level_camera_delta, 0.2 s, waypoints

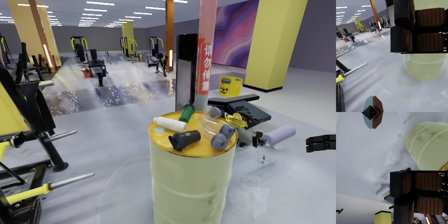R 616 360 431, 49 81 32, 55 0 -84, 144, tips -79 -43 124, -125 -204 92, -100 -216 87, -14 -82 62, 5 -92 52. L -371 723 311, -32 46 83, 94 9 32, 147, tips -81 47 121, -118 210 87, -92 222 82, -12 83 61, 8 92 53. Base. Head 0 24. Camera 544, 0 41 91, 100 0 0

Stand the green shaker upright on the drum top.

R500500500500500500501t500500500i500500500m500500500r500500500l500500500 Lr500500500 B511498508
